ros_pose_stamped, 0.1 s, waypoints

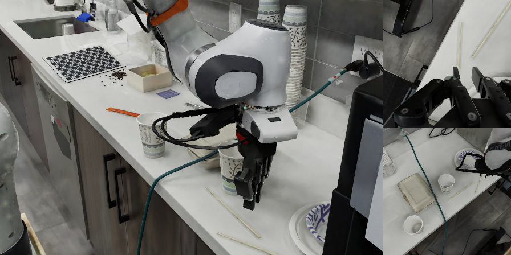R 462 -72 120, -1 1 -100, 90 45 0, 26. Camera -17 -593 620, 49 75 -44, 84 -54 0
pose: {position: {x: 0.4619, y: -0.0716, z: 0.1202}, orientation: {x: -0.526, y: -0.850, z: -0.002, w: 0.007}}
gripper: {position: 0.0261}

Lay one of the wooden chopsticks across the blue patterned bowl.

pose: {position: {x: 0.4685, y: -0.0768, z: 0.1160}, orientation: {x: -0.526, y: -0.850, z: 0.001, w: 0.000}}
gripper: {position: 0.0264}
